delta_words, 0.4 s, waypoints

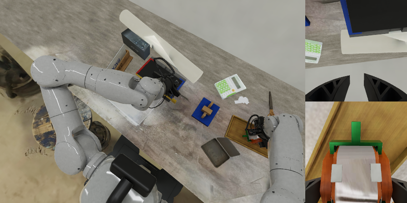R 546 863 134, 22 98 1, -3 0 100, 71. L 100 705 366, 49 67 55, -72 -5 69, 27. Camera 954, 0 94 34, 100 0 0

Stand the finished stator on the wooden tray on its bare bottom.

R down 6 tipaway 0 close 41 L right 0 tipaway 0 close 1
